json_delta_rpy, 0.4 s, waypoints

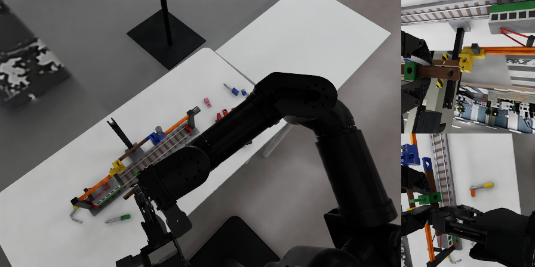R 463 23 292, 32 7 -94, 14 98 12, 16. L 484 54 235, 93 -25 -25, 26 -1 97, 18. Camera 242 6 1053, 28 -27 -92, -69 -72 0

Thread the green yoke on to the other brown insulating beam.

{"right": {"position": {"x": -7.5, "y": -25.7, "z": -2.7}, "rotation": {"roll": 7.4, "pitch": 3.5, "yaw": -9.1}, "grip": 0.20}, "left": {"position": {"x": 53.3, "y": -28.6, "z": -17.7}, "rotation": {"roll": -0.9, "pitch": -10.6, "yaw": -0.9}, "grip": 0.00}}
